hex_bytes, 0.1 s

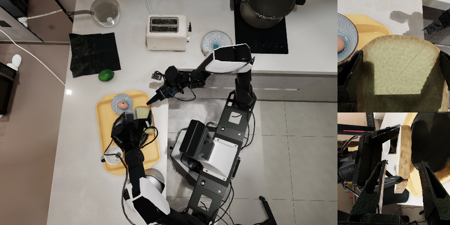R -82 833 198, -81 35 -47, 22 92 32, 37. L -128 852 160, 10 53 84, 98 -22 2, 84. Camera 1011, 0 98 18, 100 0 0

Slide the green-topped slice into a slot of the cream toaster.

8077FE83C808807805BCD80080080080080080034B
